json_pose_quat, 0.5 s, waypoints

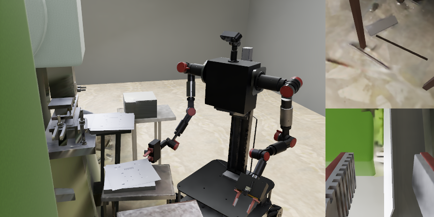R 541 -305 33, 98 22 1, 0 1 -100, 30. L 543 389 29, 73 0 -68, -1 -100 -1, 70. Base. Head -20 40. Camera 1667 899 979, -69 -64 -34, -68 73 0
{"right": {"position": [0.541, -0.305, 0.033], "rotation": [0.555, -0.550, 0.441, -0.441], "gripper": 0.030}, "left": {"position": [0.543, 0.389, 0.029], "rotation": [0.000, -0.917, 0.007, -0.399], "gripper": 0.070}, "base": [0.000, 0.000, 0.000], "head": [-0.350, 0.699]}

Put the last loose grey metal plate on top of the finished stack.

{"right": {"position": [0.549, -0.302, 0.033], "rotation": [0.555, -0.550, 0.441, -0.442], "gripper": 0.023}, "base": [0.000, 0.000, -0.001], "head": [-0.347, 0.698]}
